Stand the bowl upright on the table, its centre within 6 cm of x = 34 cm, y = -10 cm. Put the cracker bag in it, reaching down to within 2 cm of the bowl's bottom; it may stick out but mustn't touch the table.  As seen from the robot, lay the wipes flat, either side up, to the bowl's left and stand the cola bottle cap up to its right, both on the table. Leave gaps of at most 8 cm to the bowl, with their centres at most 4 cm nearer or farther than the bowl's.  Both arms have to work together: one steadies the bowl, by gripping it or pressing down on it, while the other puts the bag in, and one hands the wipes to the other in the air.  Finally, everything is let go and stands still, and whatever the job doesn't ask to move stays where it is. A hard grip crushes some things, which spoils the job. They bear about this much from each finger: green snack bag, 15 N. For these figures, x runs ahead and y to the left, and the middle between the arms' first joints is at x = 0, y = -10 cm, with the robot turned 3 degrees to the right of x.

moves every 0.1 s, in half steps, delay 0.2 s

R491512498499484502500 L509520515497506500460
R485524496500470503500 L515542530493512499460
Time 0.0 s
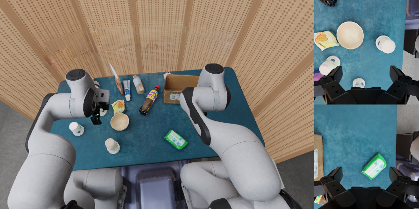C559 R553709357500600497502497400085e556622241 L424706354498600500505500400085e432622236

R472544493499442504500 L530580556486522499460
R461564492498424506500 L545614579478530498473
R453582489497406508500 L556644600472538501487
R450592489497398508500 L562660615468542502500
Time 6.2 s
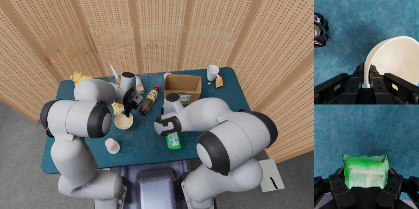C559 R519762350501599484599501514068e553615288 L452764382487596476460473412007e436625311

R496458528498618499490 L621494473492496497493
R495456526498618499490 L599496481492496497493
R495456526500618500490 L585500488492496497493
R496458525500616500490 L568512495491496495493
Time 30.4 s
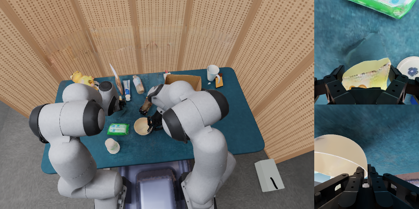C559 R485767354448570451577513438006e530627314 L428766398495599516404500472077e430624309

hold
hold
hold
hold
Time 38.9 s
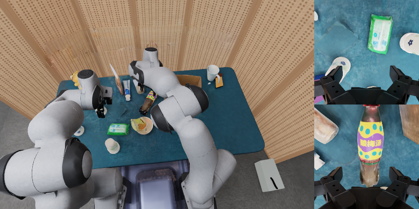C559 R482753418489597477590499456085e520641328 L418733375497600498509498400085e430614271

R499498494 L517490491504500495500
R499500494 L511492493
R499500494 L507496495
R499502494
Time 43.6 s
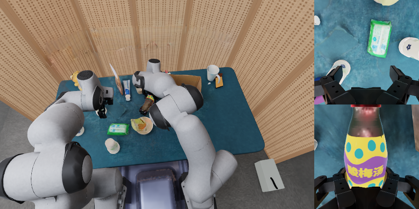C559 R485774417489597477590500456058e518649334 L421731374500600500510500400085e430614269

R493462499
R490422497
R488384496
R498340480511500493490
R512308466522502485490
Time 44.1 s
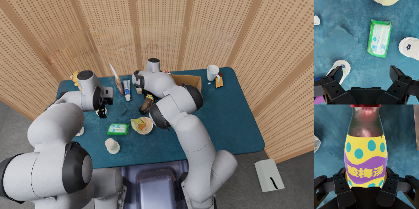C559 R484773418488597477590501456058e518648333 L421731374500600500510500400085e430614269

R529290441536502477490
R540290417544502476490
R550302394554502474490
R560318379561502474490
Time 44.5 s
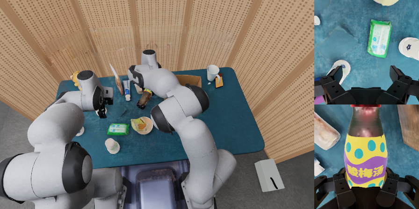C559 R483751419495599488590499457058e521638324 L421731374500600500510500400085e430614269

R563360371565500475490
R551410387550498486490
R548440387551496487490
R540464414540496491490
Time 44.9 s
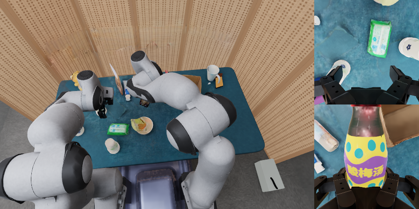C559 R489726410514597519590496456058e534621303 L421731374500600500510500400085e430614269

R543476417552496485490
R529480431542496492490
R534482415554494486490
R543496404566492481490
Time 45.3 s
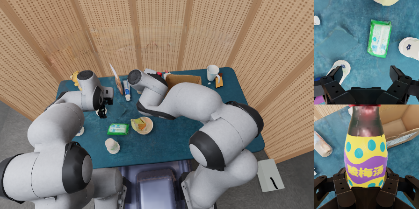C559 R495722399524588540590495456058e548615292 L421731374500600500510500400085e430614269

R557510392581492472490
R563536384581494472490
R561552387579492471490
R551556413569492478490
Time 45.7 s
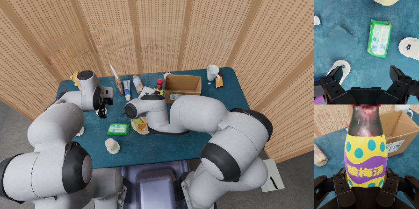C559 R500725388535567566590496456058e551614286 L421731374500600500510500400085e430614269

R538558436559490480490
R518554464544490486490
R506550482533490490490
R498540496525492494490
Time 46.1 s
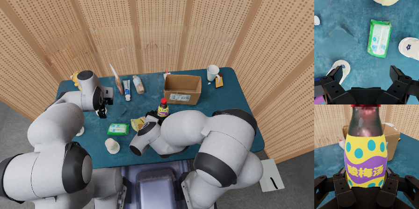C559 R509736373542539582590497456058e544615286 L421732374500600500510500400085e430614269

R495530503520492498490
R490516510517492501490
R489508511514490501490
R489500511514490501490
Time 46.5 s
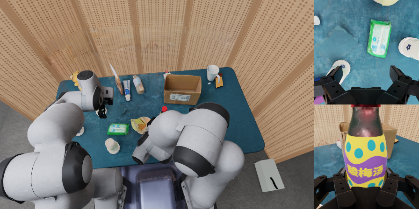C559 R511746370543531585590497456058e530619292 L421732374500600500510500400085e430614269

R491496508512490501490
R492496507510492503490
R493500505510492503490
R493500505509492505490
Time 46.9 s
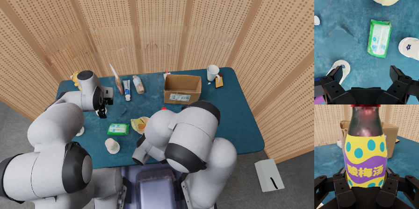C559 R510749370543529585590497456058e526621295 L421732374500600500510500400085e430614269

R493500505508492503490
R493500505508492503490
R493500505508492503490
R493500505508492503490
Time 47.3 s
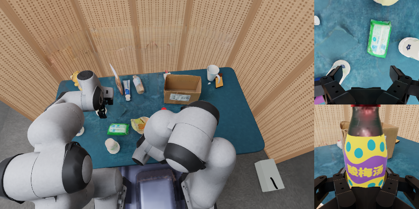C559 R510749370543528586590497456058e525621295 L421732374500600500510500400085e430614269

R493500505508492503490
R495500503506492502490
R495500503505492504490
R496500502503494502490
hold
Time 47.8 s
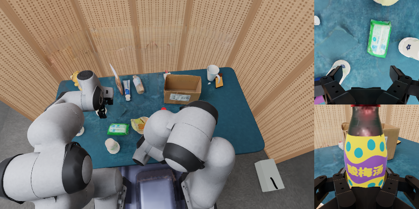C559 R509749371542526587590499457058e525622295 L421731374500600500510500400085e430614268

hold
hold
hold
hold
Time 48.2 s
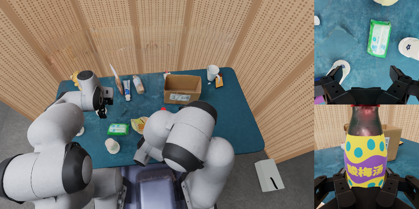C559 R509749371540525588591499459058e524622295 L421731374500600500510500400085e430614268

hold
hold
R501500498499500502527
R501500498499500502527
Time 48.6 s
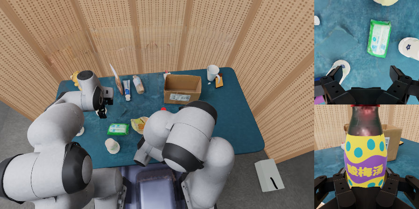C559 R509749371540525588591500459058e524622295 L421731374500600500510500400085e430614268

R501500498499500502527
R504498498498500499521
R506496499500502497508
R506496499
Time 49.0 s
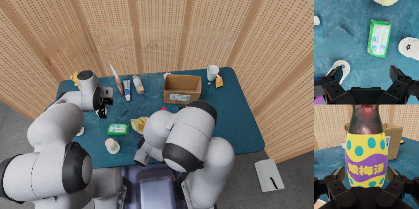C559 R508749371539526588591501460081e524622295 L421731374500600500510500400085e430614268

R503492490
R498490480
R490484464
R484478449
R479468436
R477456429
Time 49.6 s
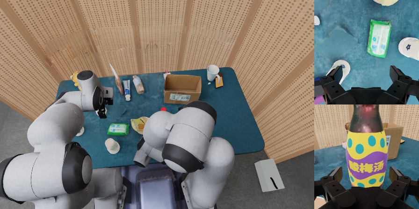C559 R508750370538526589592501460085e524622295 L421731374500600500510500400085e430614268

R481452434
R486452440
R497462459
R505472474
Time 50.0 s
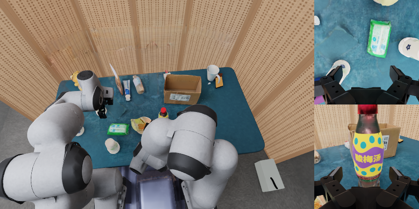C559 R503746361538526589592502460085e525620290 L421731374500600500510500400085e430614268

R510482485499504494500
R511486489499506494500
R511488489499506494500
R510488490499506494500
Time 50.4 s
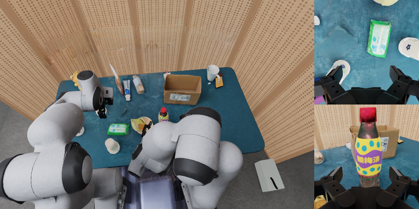C559 R502744358537526589592502461085e528619288 L421731374500600500510500400085e430614268

R505490491
R502492494
R500496497
hold
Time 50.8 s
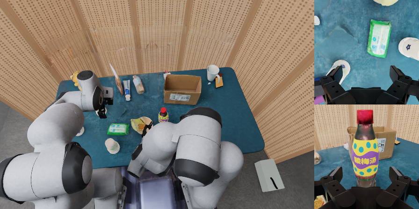C559 R503743357539526588591500459085e528619287 L421731374500600500510500400085e430614268

hold
hold
hold
hold
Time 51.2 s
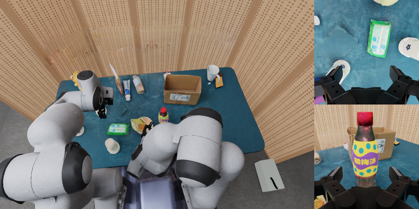C559 R503742357540525588591500459085e529619287 L421731374500600500510500400085e430614268

hold
hold
hold
hold
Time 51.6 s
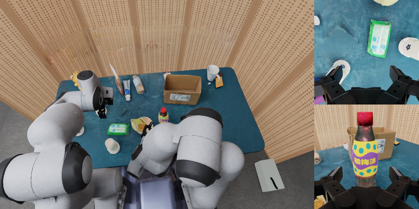C559 R503742357540525588591500459085e529619287 L421731374500600500510500400085e430614268

hold
hold
hold
hold
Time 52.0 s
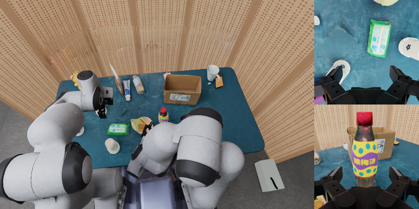C559 R503742357540525588591500459085e529619287 L421731374500600500510500400085e430614268

hold
hold
hold
hold
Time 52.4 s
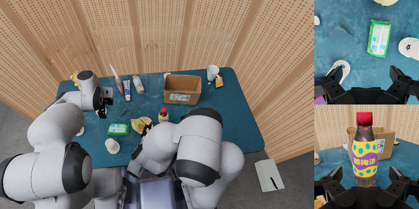C559 R503742357540525588591500459085e529619287 L421731374500600500510500400085e430614268

done
